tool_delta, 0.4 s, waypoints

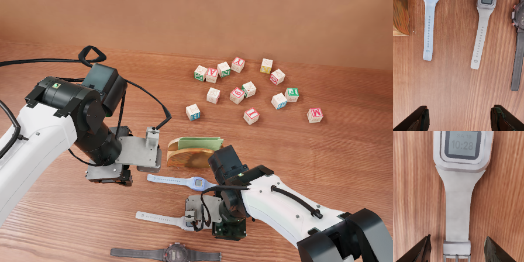R 71 785 206, -18 98 -1, 4 2 100, 40. L -125 624 265, 25 97 -2, -3 -1 -100, 44. Camera 805, 2 87 50, 100 -2 0

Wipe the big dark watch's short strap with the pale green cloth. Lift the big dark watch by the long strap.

R506499461499500500499 L501499499500500500499
